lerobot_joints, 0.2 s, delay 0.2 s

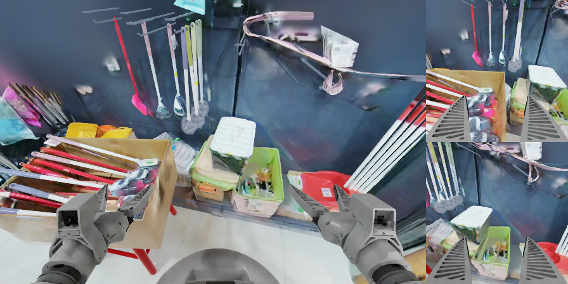R joints -128 4 8 -163 4 -17 5, 341 -270 390, 93 -3 -37, -3 -100 1, 119. L joints 128 -5 -9 -164 -6 17 -5, 339 270 392, 93 3 -37, 3 -100 1, 119. Base. Camera 54 26 825, 75 0 -66, 0 -100 0
{"right_j1.pos": -127.6, "right_j2.pos": 4.4, "right_j3.pos": 7.9, "right_j4.pos": -163.3, "right_j5.pos": 4.1, "right_j6.pos": -17.4, "right_j7.pos": 5.1, "right_grip.pos": 99, "left_j1.pos": 128.1, "left_j2.pos": -4.5, "left_j3.pos": -9.0, "left_j4.pos": -163.5, "left_j5.pos": -6.2, "left_j6.pos": 17.3, "left_j7.pos": -5.5, "left_grip.pos": 99, "forward.pos": 0.0, "left.pos": 0.0, "turn_left.pos": 0.0}

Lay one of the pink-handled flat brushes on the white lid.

{"right_j1.pos": -127.6, "right_j2.pos": 4.4, "right_j3.pos": 7.9, "right_j4.pos": -163.3, "right_j5.pos": 4.1, "right_j6.pos": -17.5, "right_j7.pos": 5.1, "right_grip.pos": 99, "left_j1.pos": 128.1, "left_j2.pos": -4.5, "left_j3.pos": -9.0, "left_j4.pos": -163.5, "left_j5.pos": -6.2, "left_j6.pos": 17.3, "left_j7.pos": -5.5, "left_grip.pos": 99, "forward.pos": 3.1, "left.pos": 14.2, "turn_left.pos": -2.2}
